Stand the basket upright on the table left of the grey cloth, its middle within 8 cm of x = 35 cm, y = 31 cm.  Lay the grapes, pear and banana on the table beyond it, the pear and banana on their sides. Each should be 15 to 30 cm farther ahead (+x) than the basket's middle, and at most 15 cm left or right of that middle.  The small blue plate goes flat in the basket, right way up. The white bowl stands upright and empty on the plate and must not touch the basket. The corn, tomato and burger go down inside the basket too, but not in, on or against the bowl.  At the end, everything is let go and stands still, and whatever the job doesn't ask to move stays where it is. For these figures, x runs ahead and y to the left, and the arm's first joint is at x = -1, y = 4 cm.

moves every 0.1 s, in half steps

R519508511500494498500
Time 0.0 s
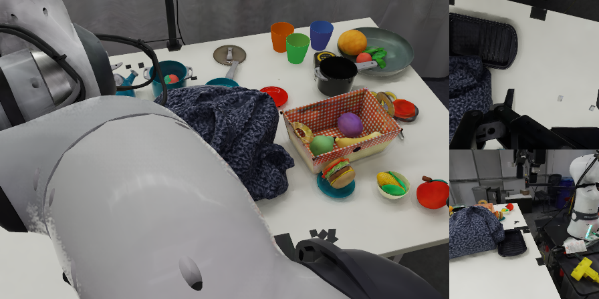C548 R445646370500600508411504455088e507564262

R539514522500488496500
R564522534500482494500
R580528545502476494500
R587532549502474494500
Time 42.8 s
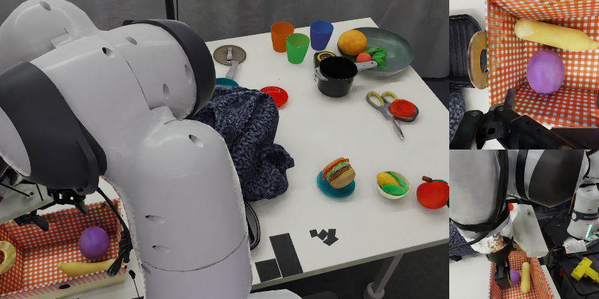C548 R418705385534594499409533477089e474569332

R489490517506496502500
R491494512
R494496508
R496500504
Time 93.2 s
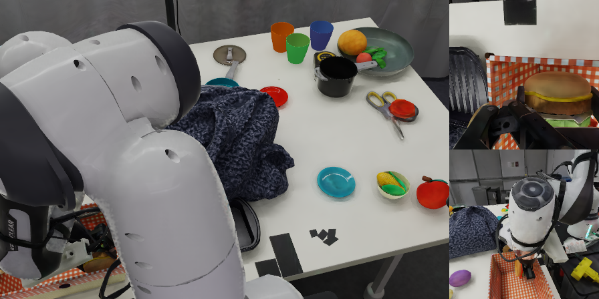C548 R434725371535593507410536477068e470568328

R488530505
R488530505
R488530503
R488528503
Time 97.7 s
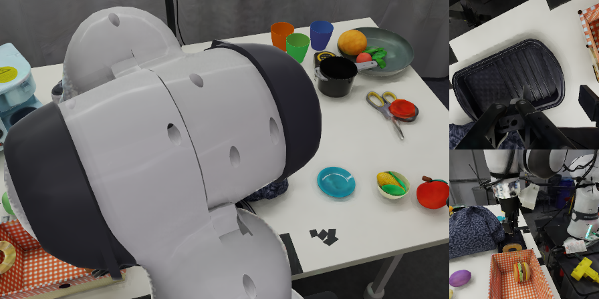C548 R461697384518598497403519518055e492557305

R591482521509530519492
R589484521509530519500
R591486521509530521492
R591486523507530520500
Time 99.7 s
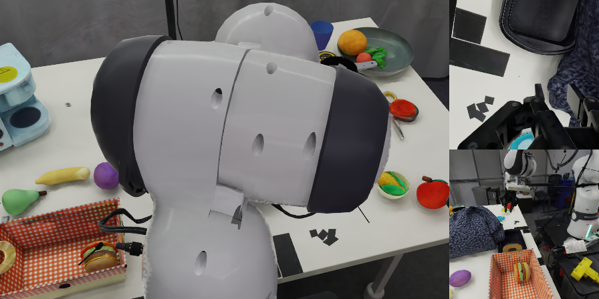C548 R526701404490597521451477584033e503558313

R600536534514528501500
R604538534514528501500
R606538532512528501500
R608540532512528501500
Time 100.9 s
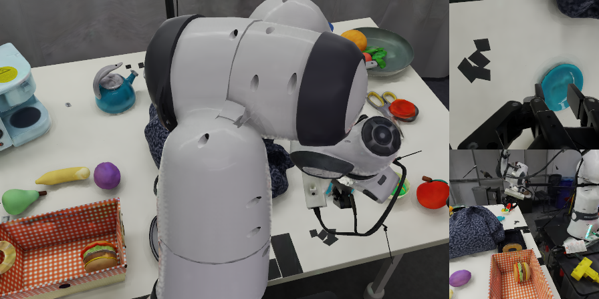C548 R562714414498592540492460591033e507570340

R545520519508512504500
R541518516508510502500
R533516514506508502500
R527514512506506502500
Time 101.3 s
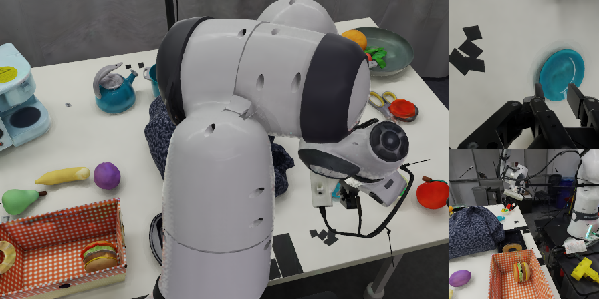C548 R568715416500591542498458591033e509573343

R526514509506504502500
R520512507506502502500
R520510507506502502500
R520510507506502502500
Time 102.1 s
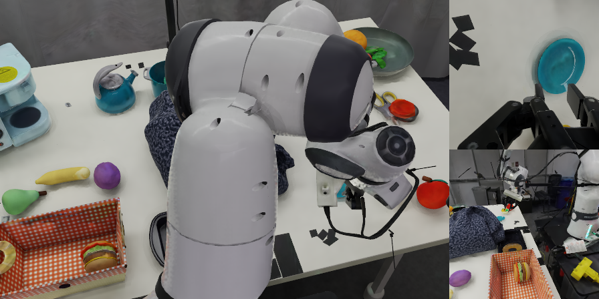C548 R571717417501590544502456590033e511575345

R506506502
R506504502
R506504502
R506504500
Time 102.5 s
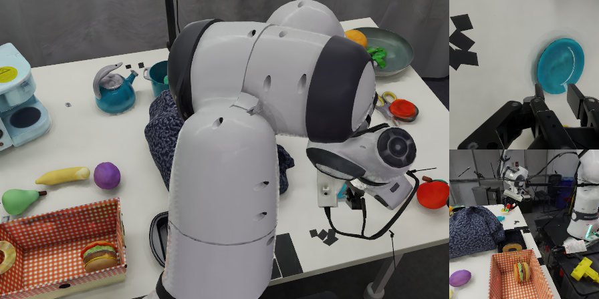C548 R572717418501589545501455589033e511575345

R504502500
hold
hold
hold
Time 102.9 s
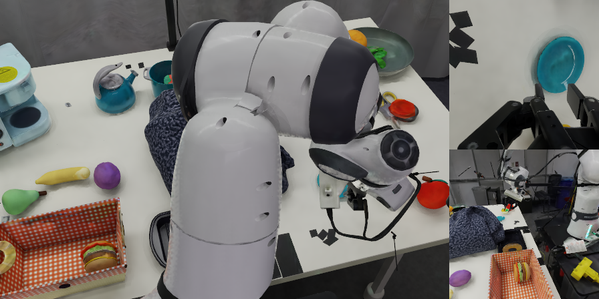C548 R572718418500589546501454589033e512575345

hold
hold
R500520506
R497542514
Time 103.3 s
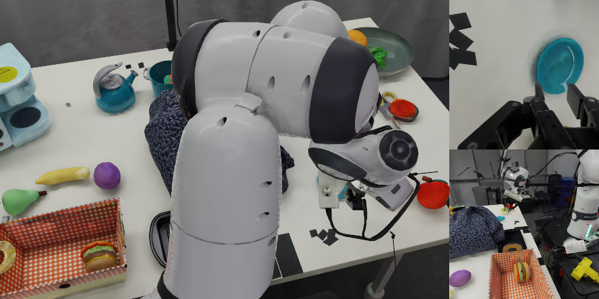C548 R572718418500589546501454589033e512576346

R497560522
R499570524
R503556520
R507548520
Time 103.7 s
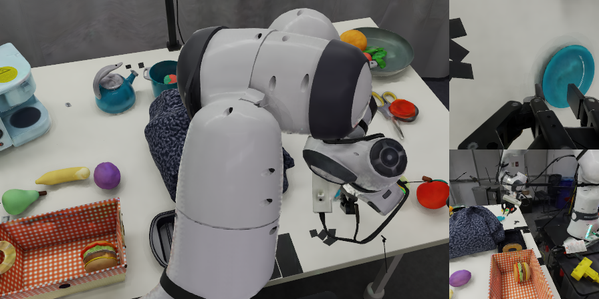C548 R570727421500589545501455589033e513581352

R509538521
R509532521
R507526516
R507524512
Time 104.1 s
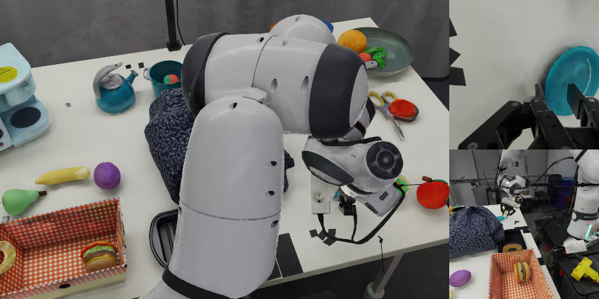C548 R571731423500589545501455589033e514585355

R505520512
R505516510
R503516510
R503516510
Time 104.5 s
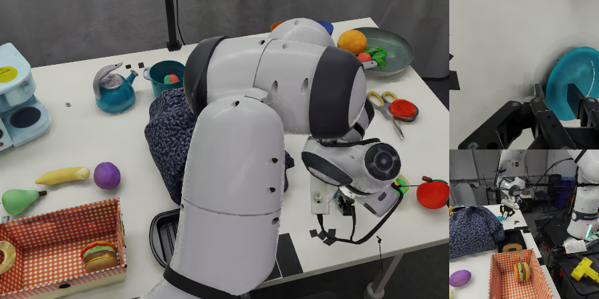C548 R571734425500589545501455589033e514588357

R504514508
R504510506
R500500500
hold
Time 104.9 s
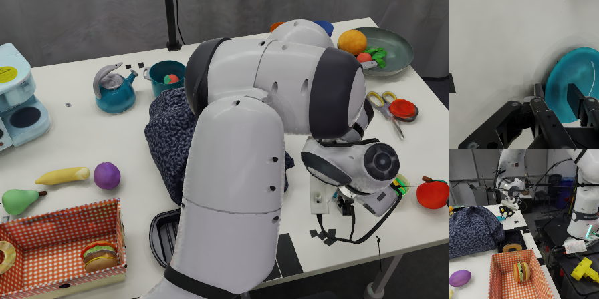C548 R571735426500589546501454589033e514589358

hold
hold
R500500498500500500467
R500500498500500500467
R500500498500500500471
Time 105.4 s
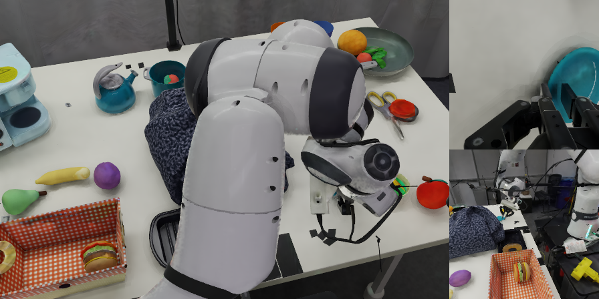C548 R571735426500589546501454589015e514589358

R500500498500500500481
R500500498500500500489
R498500498500500500490
R498500498500500500490
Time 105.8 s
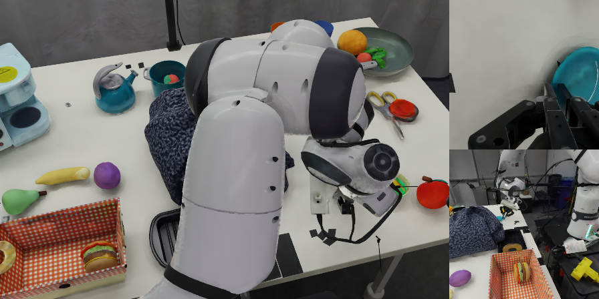C548 R571735426500589546501454589010e514589358

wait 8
R498480498
R498462498
R498434498
R496408498
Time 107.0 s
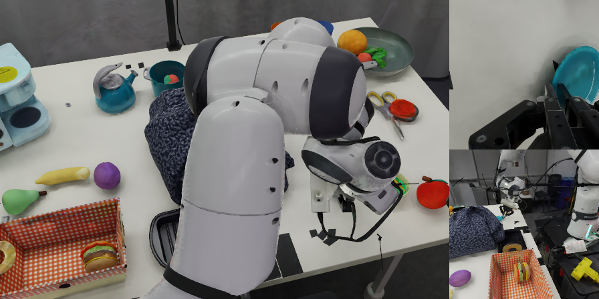C548 R571732426500589546500454589008e514586356

R486388493498498502491
R477378487498496500493
R461380480496492500494
R449386477496488500495
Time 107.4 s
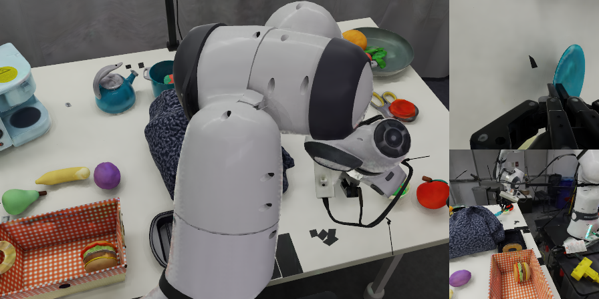C548 R569717427498589546496454589006e512577348

R439394473496486500495
R435400472496486502495
R434404470498486502495
R432406470498486502495
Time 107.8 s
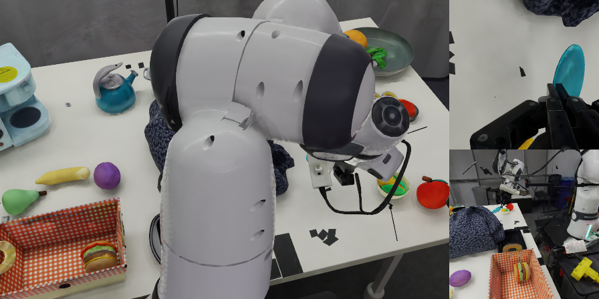C548 R561705424494589545487455588005e508569337

R430408470498482502495
R425408472498480502495
R423410472498478504495
R421412472498476504495
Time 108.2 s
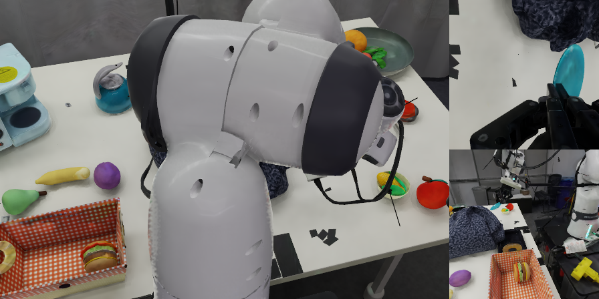C548 R552694422489590542475456586005e506562324

R419416471498476504495
R420418469498476504495
R420420469498478504495
R420422469498478502495
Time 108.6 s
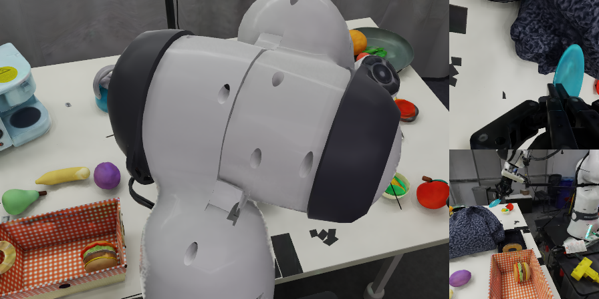C548 R541684419483590539462457582005e505558311

R419422471500478502495
R417422473500476502495
R415424473498474502495
R417428473498474502495
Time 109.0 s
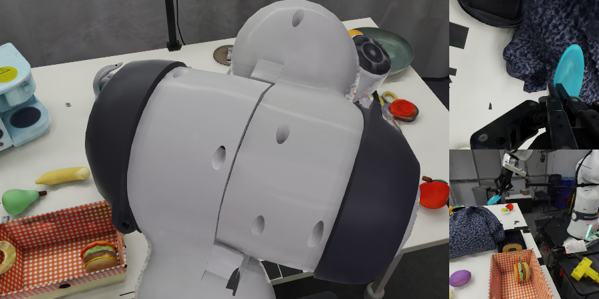C548 R530674415476590536450457575005e504557299

R417432471498474500495
R417438471498474500495
R412448469496474498495
R410456469496476498495
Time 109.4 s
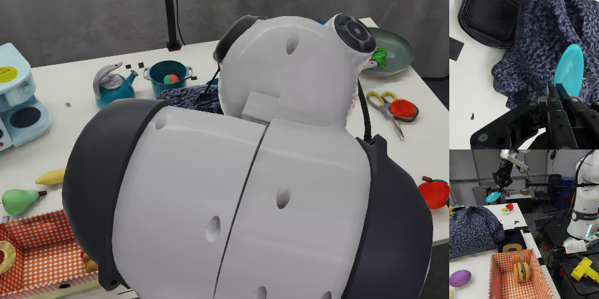C548 R517666412471591531438458566005e503557290

R408472469496474498495
R408486469496472498495
R410498469496470498495
R412506469498468496495
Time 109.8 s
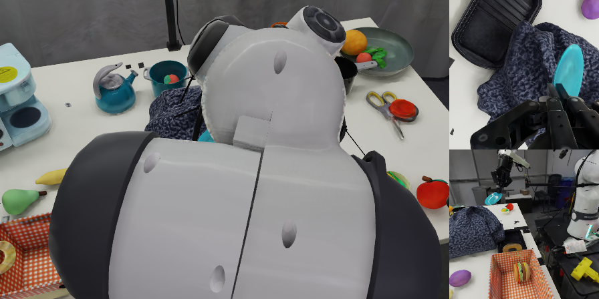C548 R503665408467591525428458556005e503557285

R413512471498470496495
R413514471500472496495
R413514471500470496495
R413514473500468496495
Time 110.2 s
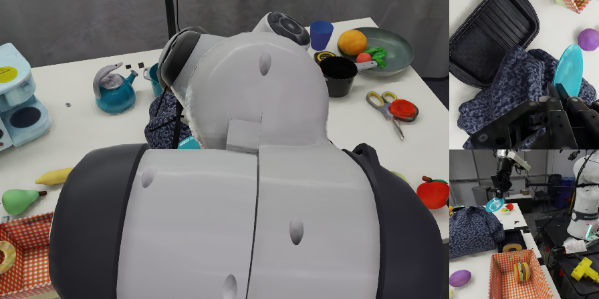C548 R489669403464592518420460544005e503557285

R413514475502464496495
R413514477502462498495
R411514479502462498495
R411516481502464498495
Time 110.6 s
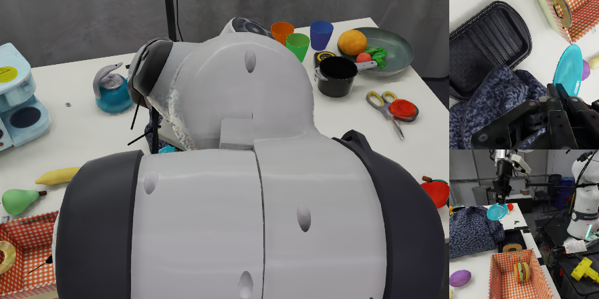C548 R476672399463592511412462527005e504557286

R409518483500466498495
R409522485500466500495
R409524485500466500495
R409524487500466498495e478496543
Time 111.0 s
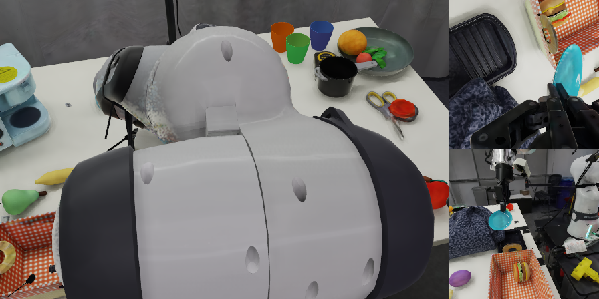C548 R462675394462593503408462509005e503557289

R408522491500468498495e473496545
R406522495502468498495
R406520497502468498495
R406520499502466498495
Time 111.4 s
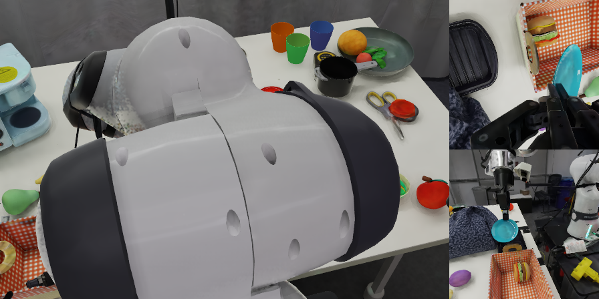C548 R449679389463593496407463492005e500556293

R404520501502468498495
R402522502502468498495
R402522502502468498495
R400524502502468498495
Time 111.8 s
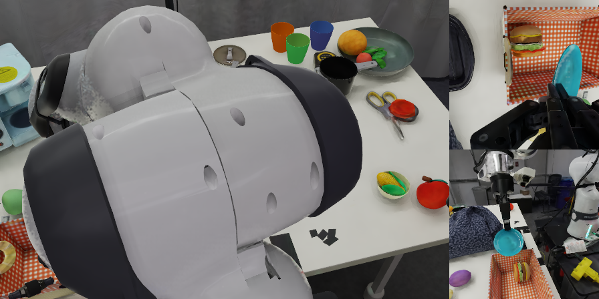C548 R436682385466593490410464475005e496556299

R400524502502468500495
R402524502502468500495
R425518510502478500495
R433516510502480500495
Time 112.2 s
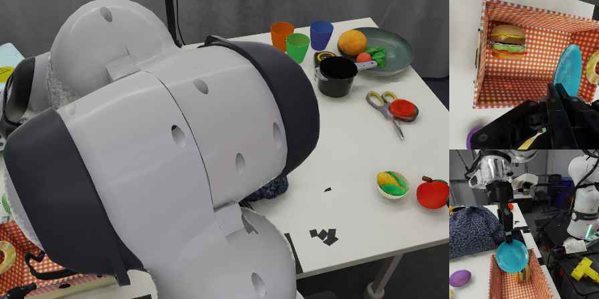C548 R425686382469594484415465461005e491557305

R439512511502484500495
R439510511502484500495
R443508509502486500495
R449508509502488500495
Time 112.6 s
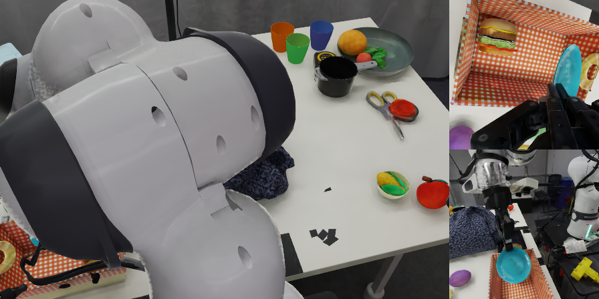C548 R418688381470594482419465453005e487558309

R457506510500490498495
R463504512500492498495
R467504512500494498495
R473502511
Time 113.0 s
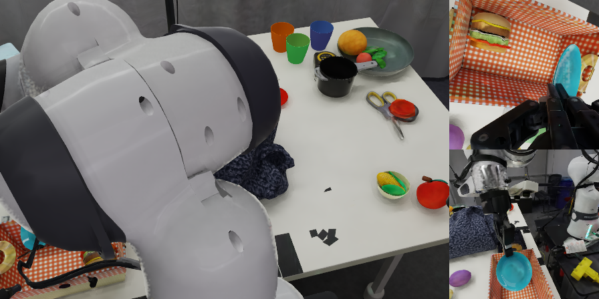C548 R414689381471594481421465450005e485559311

R475502511500494498495
R475500509502494498495
R477500509
R479500509
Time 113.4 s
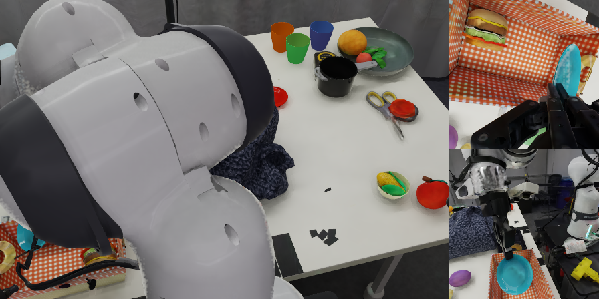C548 R412689380471594480422465448005e484559312

R483498511
R487498513
R489498513
R489498513
R489498513
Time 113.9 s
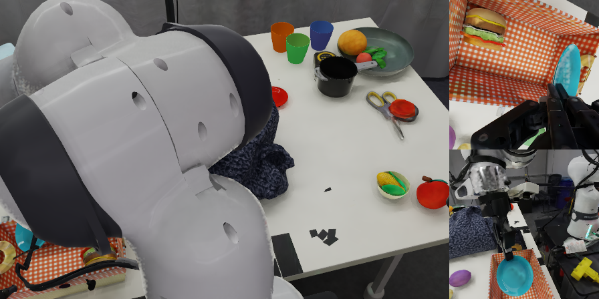C548 R411689380471594480423465447005e484559312

R491498512
R495500510
R500502506
R502502504
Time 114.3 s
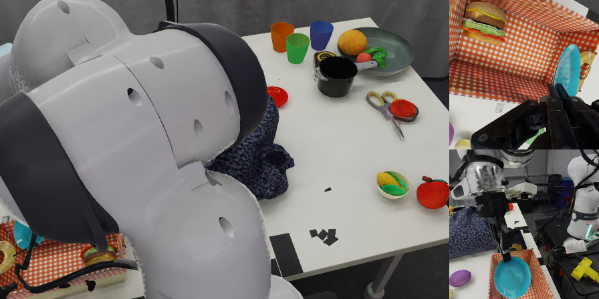C548 R410689381472594480423466446005e483559313

hold
hold
hold
hold
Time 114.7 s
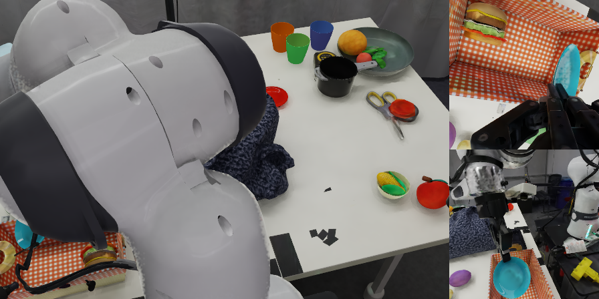C548 R410689382472594481422466447005e483560314

hold
hold
R498522498502498496495
R494544496504498494495
R492568496504500492495
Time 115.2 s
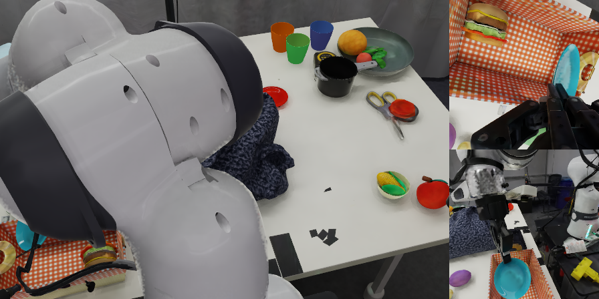C548 R410692381474595481422467447005e482560315

R492586498506500492495
R492592496504500494495
R492590496
R486582495
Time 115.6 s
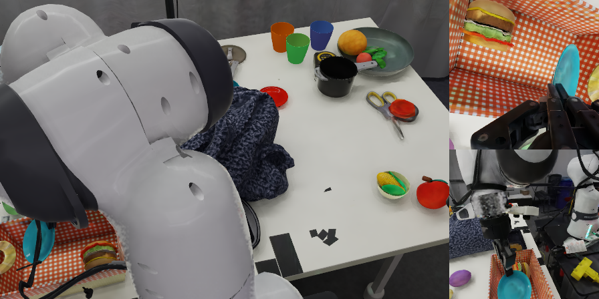C548 R409704381478596482421471446005e476563321

R480576495
R476570497
R476566499
R482564503502498506495
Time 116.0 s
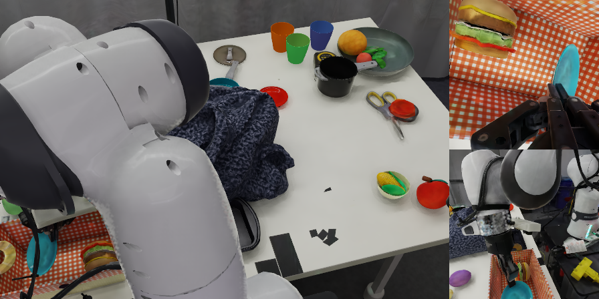C548 R408714379479596482420473447005e471567326

R486564505502498506495
R492560508502498506495
R497556510502498506495
R498540508502498506495
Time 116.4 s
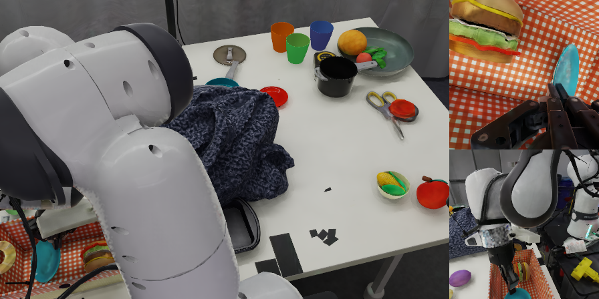C548 R408722380479596483420473447005e467571331

R501532510502498506495
R503532510502498506495
R507536510
R507536510
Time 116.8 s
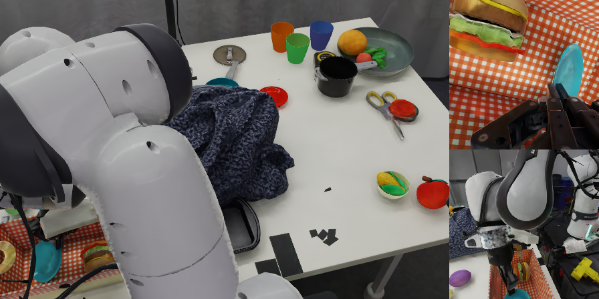C548 R408723381478596482420472446005e467572333

R509540511502500504514
R510542509502500504507
R510542509502500504506
R506536506
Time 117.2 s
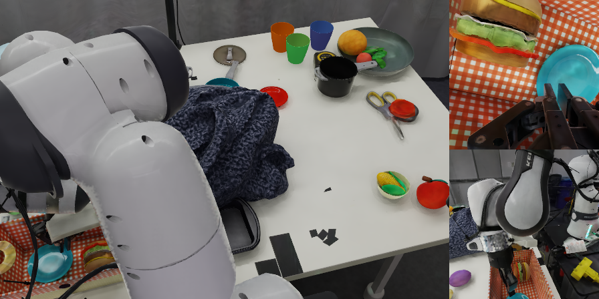C548 R410728381479596483420473447012e466574335

R500522508
R498512506502498506500
R496506506502498506512
R496502504502498506512
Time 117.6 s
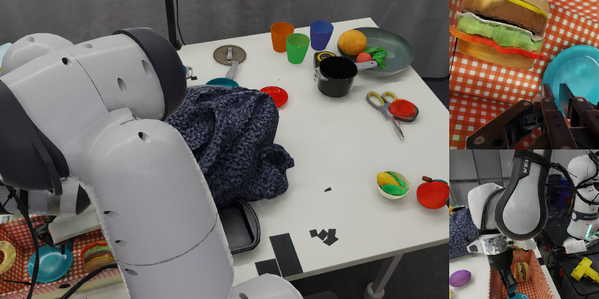C548 R410730382479596483420473447019e465575337

R498502504502498506509
R498502502502498506500
R500504502
R502504500
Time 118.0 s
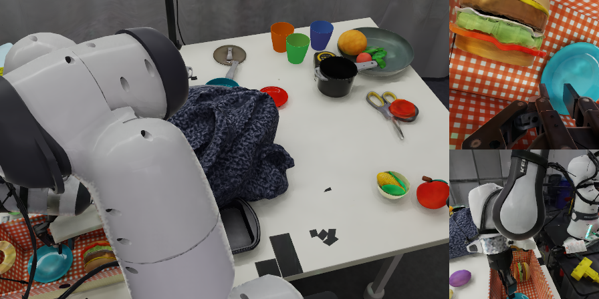C548 R409730382477596483421471446024e465575337

hold
hold
hold
hold
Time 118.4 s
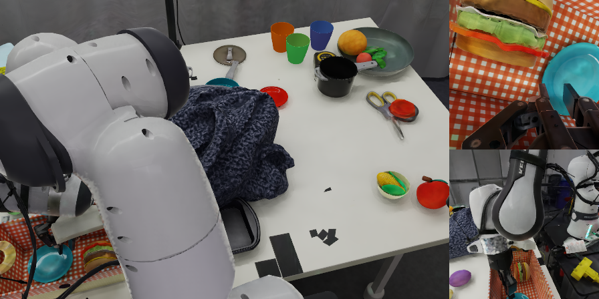C548 R409730382476596483421471446024e466575337

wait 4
R502476498
R502454500
R502430498
R504412496
R509400490
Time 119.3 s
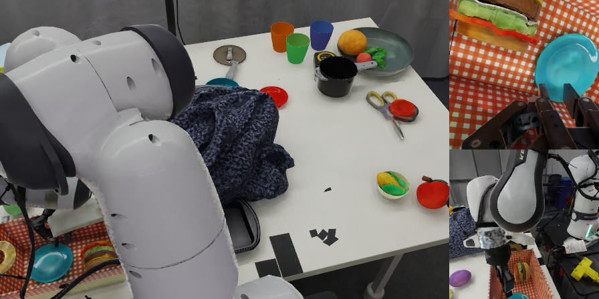C548 R408723384474595485422470445024e468572334

R511396487494502496500
R523394485494502494500
R535394486496502494500
R561410491498498492500
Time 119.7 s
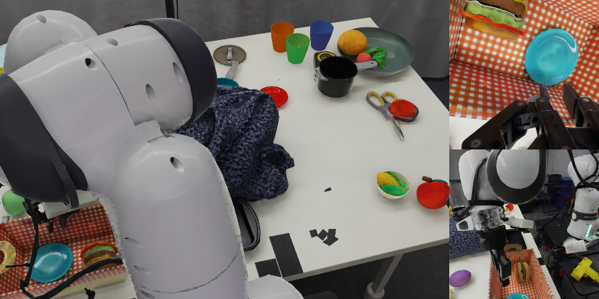C548 R409710385474595485422470445024e474566326

R580424495498496492500
R596442497498494492500
R604454502498494492500
R608460504498490492505
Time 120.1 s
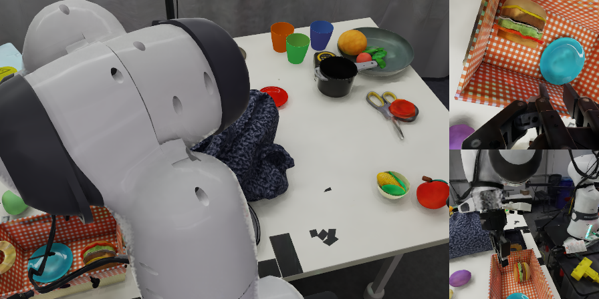C548 R421702387476596485423472443024e480562320

R610464506500490492505
R608462506500488494506
R606462504500488494500
R604460504500488494500
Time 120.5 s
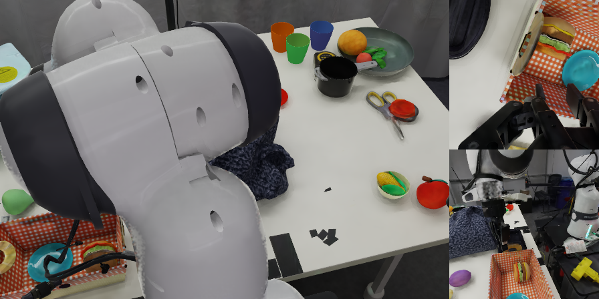C548 R435699391478597486425474440031e486560317

R604460506500488494500
R604460506500488494500
R604462506500488494500
R604462506500490494500
